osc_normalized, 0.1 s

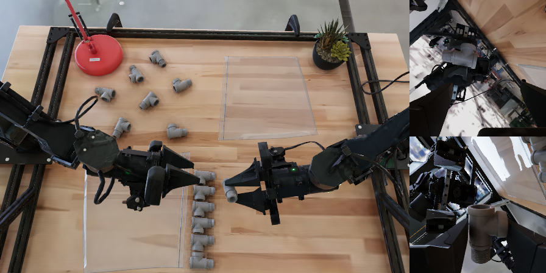R -152 -45 152, -11 97 -23, -58 -25 -78, 35. L -117 39 159, -4 -97 -24, 65 15 -74, 70. Camera -289 18 749, 39 -1 -92, 1 -100 1

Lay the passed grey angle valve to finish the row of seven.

[0.036, 0.037, 0.025, 0.027, 0.067, -0.047, 1.00, -0.011, -0.024, 0.033, -0.044, -0.021, 0.006, -0.76]
